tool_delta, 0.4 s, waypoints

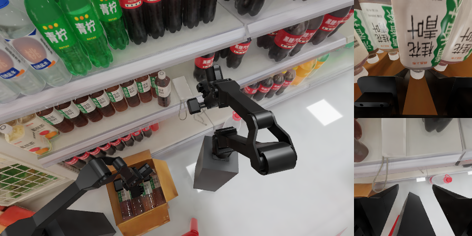R 121 652 446, -12 91 40, 95 0 30, 74. L -266 1038 203, -27 94 22, -92 -18 -36, 25. Camera 1083, -1 86 50, 100 1 0

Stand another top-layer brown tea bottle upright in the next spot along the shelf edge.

R500500500500500500499 L481506398518494495494
